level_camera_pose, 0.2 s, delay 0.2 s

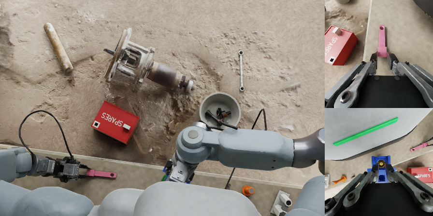R 37 1261 19, -16 94 -31, -89 0 46, 18. L -279 1434 56, 65 76 -7, -11 -1 -99, 24. Camera 1551, 0 98 21, 100 0 0
R509815255484594469411500546018 L430858264565576493489499401024

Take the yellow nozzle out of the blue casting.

R509819255484594469411500546017 L430858264565576493489499401000
